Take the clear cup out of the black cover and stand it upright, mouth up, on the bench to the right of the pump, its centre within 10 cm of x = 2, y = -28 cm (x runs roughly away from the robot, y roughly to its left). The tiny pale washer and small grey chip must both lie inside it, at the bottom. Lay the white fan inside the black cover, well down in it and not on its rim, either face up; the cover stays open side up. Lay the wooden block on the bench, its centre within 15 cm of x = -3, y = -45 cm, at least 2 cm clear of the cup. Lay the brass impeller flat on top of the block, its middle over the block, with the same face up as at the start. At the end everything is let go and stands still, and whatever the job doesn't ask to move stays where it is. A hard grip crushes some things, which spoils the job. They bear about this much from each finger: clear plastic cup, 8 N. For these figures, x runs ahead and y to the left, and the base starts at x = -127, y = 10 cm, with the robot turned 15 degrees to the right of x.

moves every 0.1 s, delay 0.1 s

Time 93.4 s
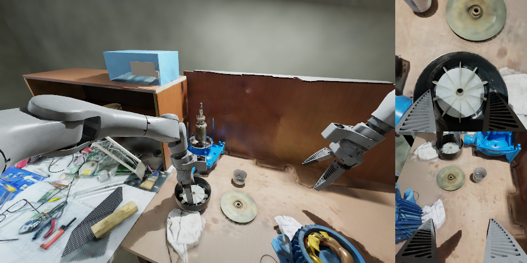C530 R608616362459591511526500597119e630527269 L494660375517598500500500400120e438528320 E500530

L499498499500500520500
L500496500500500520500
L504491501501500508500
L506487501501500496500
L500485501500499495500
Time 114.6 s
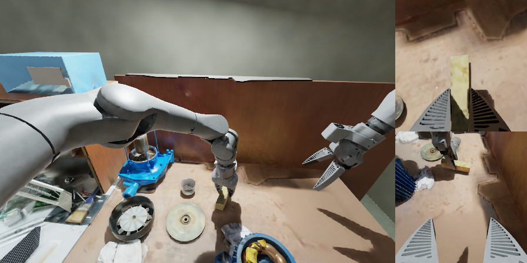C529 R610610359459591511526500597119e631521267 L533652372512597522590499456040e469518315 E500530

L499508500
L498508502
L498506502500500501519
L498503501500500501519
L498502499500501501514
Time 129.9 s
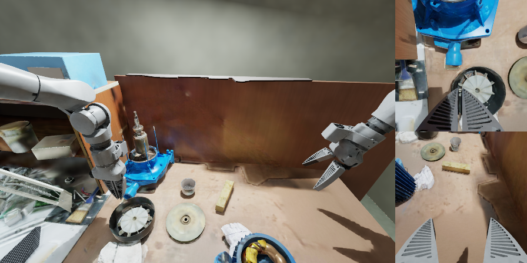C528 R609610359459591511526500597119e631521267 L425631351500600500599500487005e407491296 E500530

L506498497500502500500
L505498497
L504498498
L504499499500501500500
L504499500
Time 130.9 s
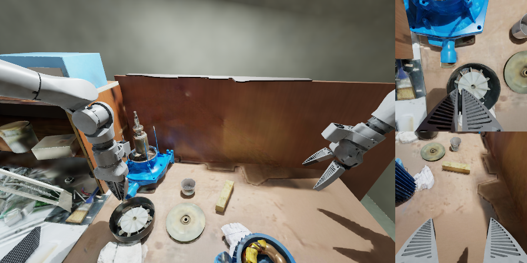C528 R609610359459591511526500597119e631521267 L428629348499600499599500483005e407489295 E500530

L504499500
L504499500
L503499501500501500500
L503499501
L503500500
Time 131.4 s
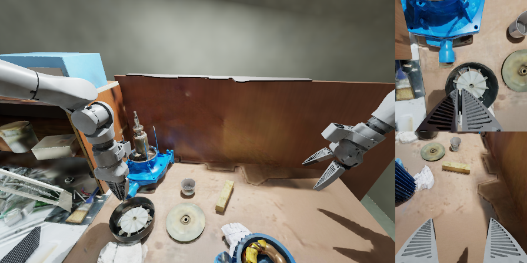C528 R609610359459591511526500597119e631521267 L430629348500600500598500481005e406489294 E500530

L503500499
L503499498
L503499499
hold
hold
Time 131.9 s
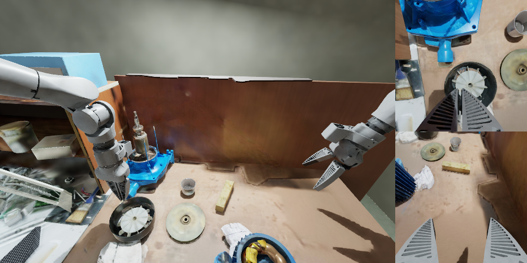C528 R609610359459591511526500597119e631521267 L430628347500600500598500481005e407489295 E500530

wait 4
L506503512502502501500e506502507
L525509540507504502500e523506521
L557518569512507502500e545514538
L596527577514511499500e563526546
L626535562513512495500e569535543
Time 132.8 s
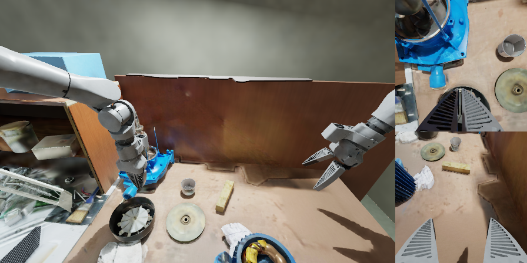C528 R609610359459591511526500597119e631521267 L447631367499599512597504475005e417491303 E500530

L628535536510511493500e563537533
L593527513505507494500e543529520
L542515502501503497500e520516509
L509507500
L501502501
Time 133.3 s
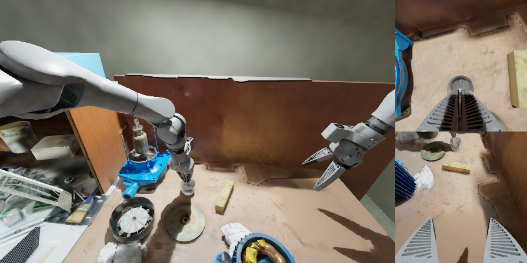C528 R610610359459591511526500597119e631521267 L489641382510597524593500463005e439503315 E500530

hold
hold
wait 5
L500507500
L500513500
L500516500
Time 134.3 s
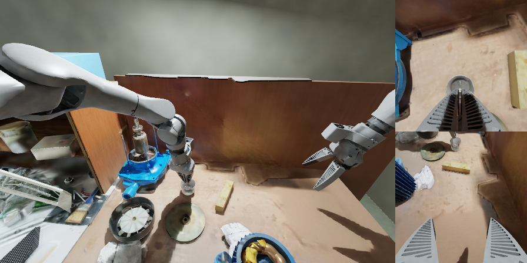C528 R609610359459591511526500597119e631521267 L489642382510597524593500463005e439504315 E500530

L500517500
L499517500
L499517501
L499517501
L500513500
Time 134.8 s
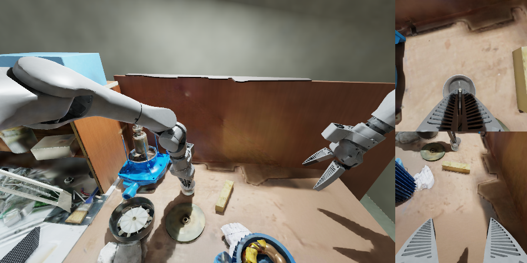C528 R609610359459591511526500597119e631521267 L490650382510597524593499463005e441508316 E500530

L499507500500500500514
L499502501500500500508
L498501501
L498501501
hold
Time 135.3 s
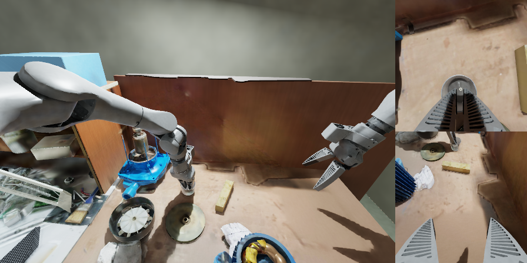C529 R609610359459591511526500597119e631521267 L490652382510597524593499463014e441510317 E500530

hold
L500495500
L500489501
L500485500
L500483499
L501483498
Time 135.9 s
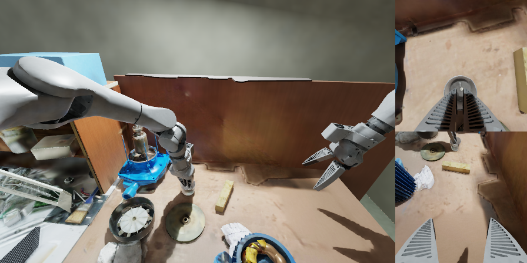C529 R609610359459591511526500597119e631521267 L489648382510596524593500464013e440508316 E500530

L500483499
L500490499
L501490499500500500540
L501487498500500500540
L501483498500500500525
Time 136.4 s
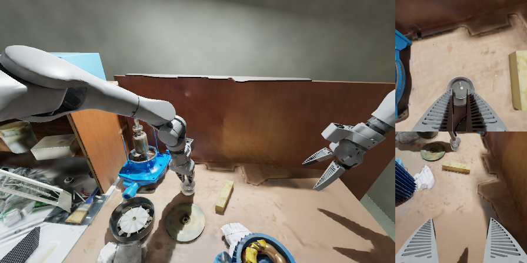C529 R609610359459591511526500597119e631521267 L489642382510596525593500464039e439504315 E500530

L500483499499501500505
L501490499
L501496500
L501499499
L501499498
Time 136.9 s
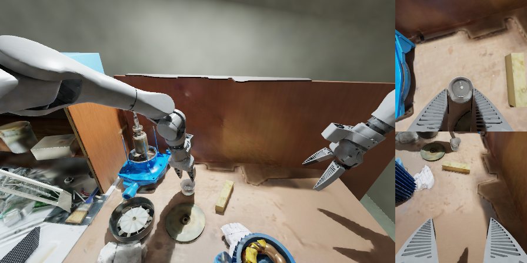C529 R609610359459591511526500597119e631521267 L489638382510596524593500463053e438501314 E500530

L501499498
L501499498
L501499498
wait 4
L499502500e499501501
L497504500500502498500e493502500
L494507497500505496500e485503499
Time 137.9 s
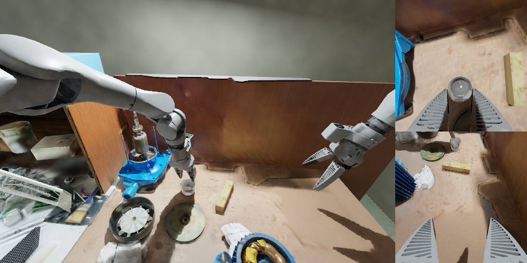C529 R609610359459591511526500597119e631521267 L489637382511596524593499462053e437501314 E500530

L489511493499507494500e477504497
L484513486497508492500e472506496
L481515478496510491500e468507494
L479515471495511491500e466508492
L479514465494510491500e466509490
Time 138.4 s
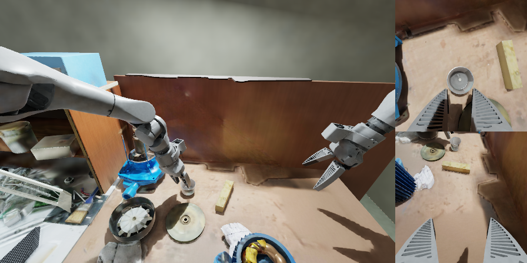C529 R609610359459591511526500597119e631521267 L484642375527595518585486449053e426502311 E500530

L479513460493510492500e468510489
L480511457492509493500e471510489
L482509460492508494500e476508489
L485508467494506495500e482507491
L490506479496503497500e488505494
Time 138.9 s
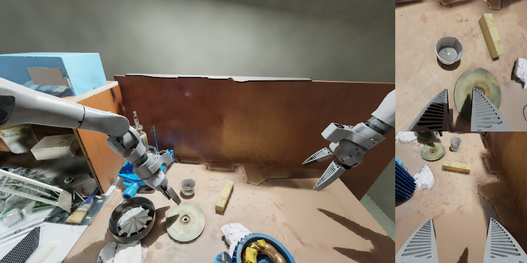C529 R609610359459591511526500597119e631521267 L476646357540591502572469438053e412506306 E500530

L496503492e495502498
L499502498
L499502499
hold
hold
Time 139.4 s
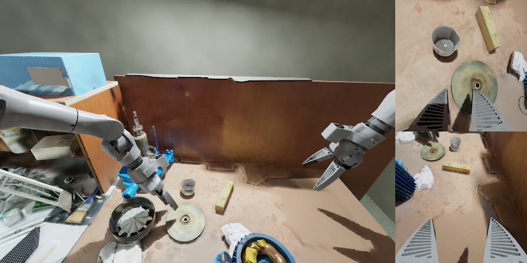C529 R609610359459591511526500597119e631521267 L474647353542591499570467437053e410507305 E500530

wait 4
R498500504501499500500e499499503
R490498512502497498500e498495508
R478497523504495495500e495488515
R463496533506492493500e492481522
R450496538508489491500e488476529
R437499538509487490500e482473534
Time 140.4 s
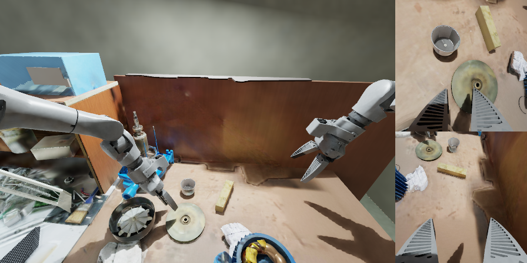C528 R599608370464592515517491598119e628515274 L474647353542591499570467437053e410507305 E500530

R423503534509484489500e476471539
R413510526509482489500e469470542
R405518514510480489500e462471543
R401525499509479489500e456473542
R402533482508478489500e450476541
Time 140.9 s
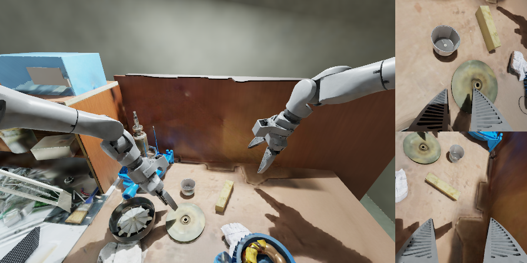C528 R559611384475594525487472595119e614502292 L474647353542591499570467437053e410507305 E500530

R406539468508476490500e444480538
R414543453507476491500e441485534
R425545443505476491500e440490529
R438544436504477492500e440494524
R452542433504479493500e443497518
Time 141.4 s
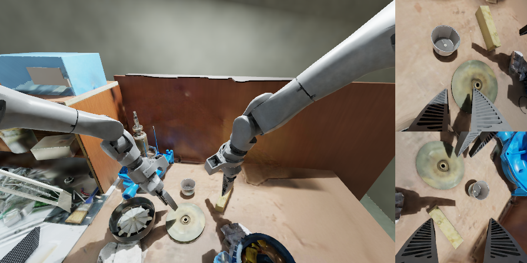C528 R517629366479593529448464577119e588493307 L474647353542591499570467437053e410507305 E500530

R464538433503480495500e448500513
R475532438502482496500e454502509
R485526448501486496500e462503506
R493519461500490496500e472504504
R495511475500493498500e483503502
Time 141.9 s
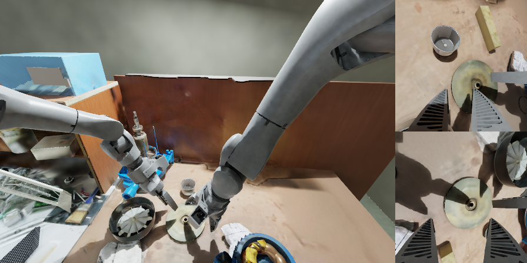C528 R502644338477593528425465557119e566493312 L474647353542591499570467437053e410507305 E500530

R497505489e493502501
R499503496
hold
hold
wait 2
R500502500500500500478 L501506500
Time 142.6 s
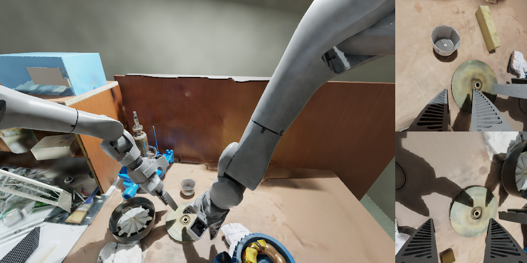C528 R502646334477594527423466553119e563493313 L474647353542591499570467437053e410507305 E500530

R500502500500500500478 L502511499
R500502500500500500490 L502514498
R500503501 L501514498
R500503501 L500512499
R501502502 L500511499
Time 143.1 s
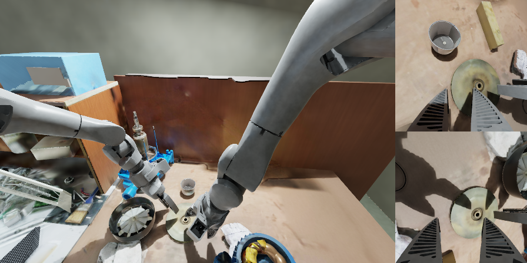C528 R501647333477594526423466553096e562494313 L475651352542591499570466437053e411509306 E500530

R501502502 L500510499
R501502502 L500509499
R502504502500500500477 L500505500
R502506503500500500477 L500503500
R502507502500500500490
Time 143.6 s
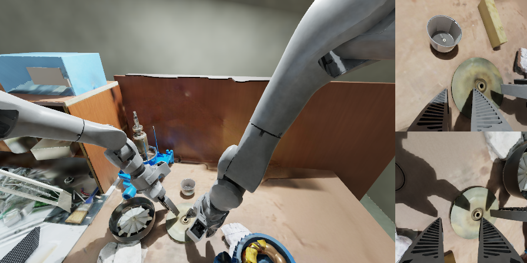C528 R501647334477594527423466553077e562495313 L475654352542591499570466437053e412511307 E500530

R501506501500500500485
R501506500500500500483
R501505501500500500492
R501505501
R501505502
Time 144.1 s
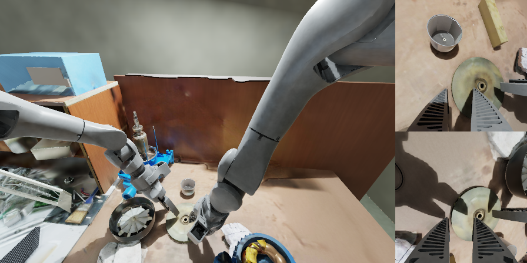C528 R501650333477594526423466553054e562497314 L475655352542591499570467437053e412512307 E500530

R501504502
R501504502
R501504501
R502504501
R502504502
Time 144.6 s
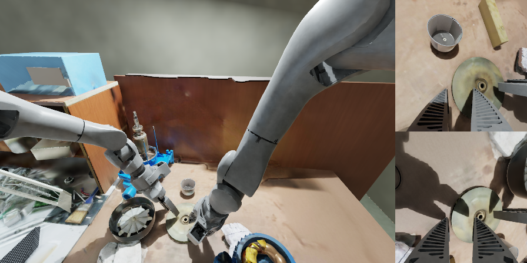C528 R501651334477594526423466554054e562498315 L475655352542591499570467437053e412512307 E500530

R501504502
R501504501
R501503501
R501503502
R501504502
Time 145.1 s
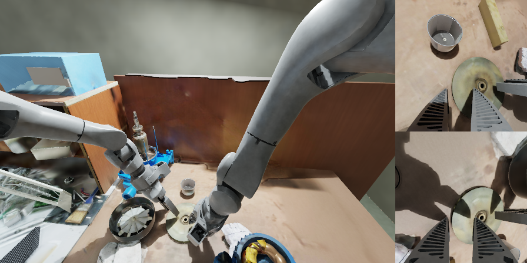C528 R501653334477594526423466554054e561500315 L475655352542591499570467437053e412512307 E500530

R502504502
R502503501
R501501501
hold
R501501501
R501501501
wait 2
R499501504 L503500499
R497501506 L506500497
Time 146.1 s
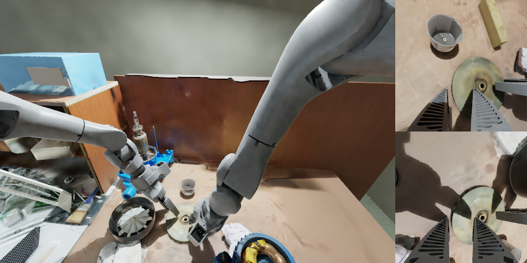C528 R501653334477594527423466553054e561500315 L475655352542591499570467437053e412512307 E500530

R498501503499500500495 L505500496500501500495
R499501500499500500495 L504500497500501500495
R500501499500500500494 L502500499500500500494
R499500499500500500494 L501500499500500500494
R499500499500500500494 L501499499500501500495
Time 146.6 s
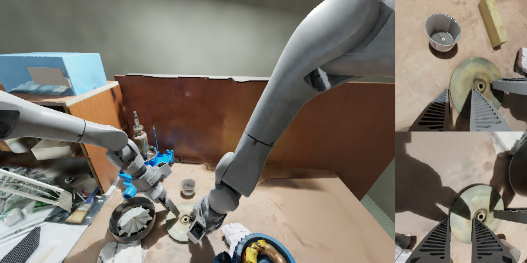C528 R501654336477594527423466553047e561501315 L476655351542591499571467437046e412512307 E500530

R499500499499500500494 L501499499500501499494
R498500500500500500494 L502499499500500499494
R497499501500500501494 L502500499500500499494
R497499501 L503500498
R496499502 L503499498
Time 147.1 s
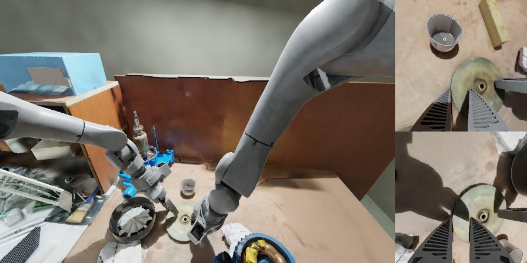C528 R502654335478594526423467554037e561500315 L476655352541591500571468437037e411511307 E500530

R496499502 L503499497
R496499502 L503499497
R496499502 L503499497
R496499502 L503500497
R496498502 L503500497
R496492502 L503493497
R496487502 L503487498
R496482503 L502484498
R496485503 L502488496
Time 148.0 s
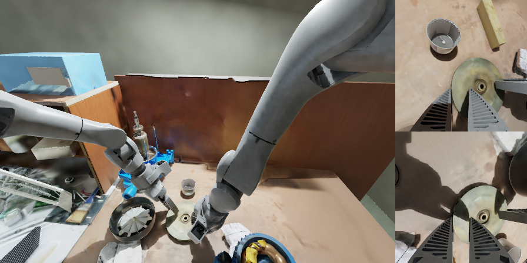C529 R502652335478594526423467554036e562499315 L476652352542591500570468437036e411510306 E500530

R496485503 L502488496
R495484503 L502486496
R495481503 L501483497
R495481503 L502483497
R495481503 L502483498
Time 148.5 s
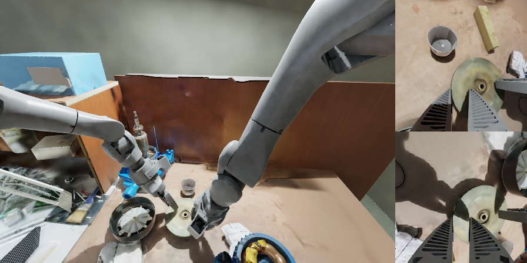C529 R502645335478594526423467554036e563493312 L476646352542591500570468437036e409506304 E500530

R495481503 L502483497
R496481503 L502483497
R496481503 L503483497
R495481503 L502483497
R495486503 L502488497
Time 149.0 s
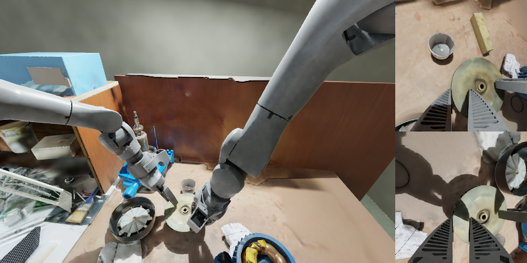C529 R502638335478594526423467554036e565487309 L476638352542591500570468437036e408502302 E500530

R495492503 L502494497
R496496502 L502497497
R496497502 L502498496
R496497502 L503499496
R496497502 L503499496
R496497502 L503499496
R496498502 L503499496
R496498502 L503499496
R496498502 L503499496
R496498502 L503499496
R496498502 L503499496
R496498502 L503499496
R496498502 L503499496
R496498502 L503499496
R501497505 L508498499
R506496508 L513497503
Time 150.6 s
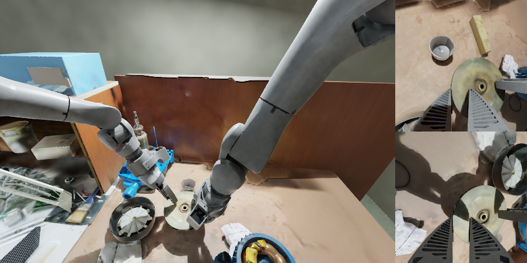C529 R502636335478594526423467554036e566484308 L476636352542591501570468437036e408500301 E500530

R511496511 L516497504
R510496511 L515499503
R510496511 L515499502
R511495512 L515499503
R511495512 L515498503
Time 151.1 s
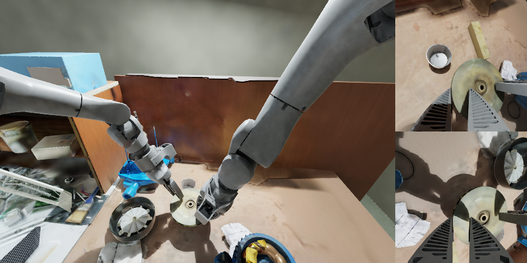C529 R508635338477594526423467554036e570483307 L482635356542591501570468437036e413500305 E500530

R510495512 L514499503
R510497512 L514500503
R510498512 L515501503
R511499512 L515502503
R511499512 L515502503
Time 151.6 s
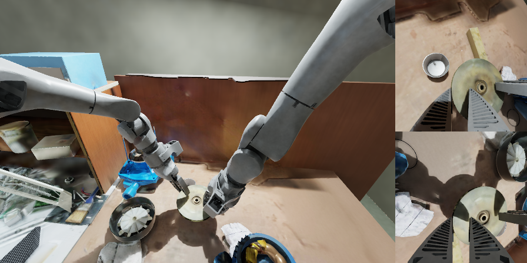C529 R514634342477594526423467554036e575482306 L488635360542591501570468437036e419501308 E500530

R511499512 L515502502
R511499511 L516501502
R511498511 L516501503
R511498511e515504499 L516501503
R511499511e517506499 L516502502
